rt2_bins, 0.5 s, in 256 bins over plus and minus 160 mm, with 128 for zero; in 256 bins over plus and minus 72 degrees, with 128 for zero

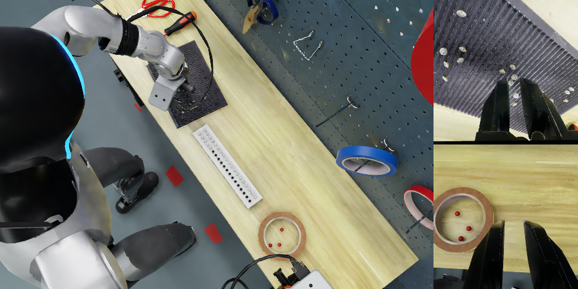R 264 -324 102, 70 7 -71, 10 -99 -1, 17. L 279 193 25, 11 11 -99, -50 87 4, 11. Camera 144 -193 873, 15 23 -96, 85 -53 0

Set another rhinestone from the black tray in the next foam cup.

0 128 128 128 128 128 128 203 129 129 122 128 128 128 223
